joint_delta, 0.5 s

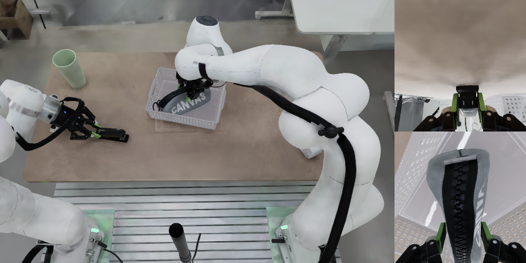R joints 23 23 14 -103 13 127 91, 494 19 67, -12 23 -97, -88 -48 0, 55. L joints -15 -4 31 -150 -45 114 -31, 354 346 26, -13 -74 -66, 99 -17 0, 27. Camera -173 -26 1063, 45 0 -89, -1 -100 0

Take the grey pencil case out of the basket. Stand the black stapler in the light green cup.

R494439495548503392514460 L518374473535614447328473
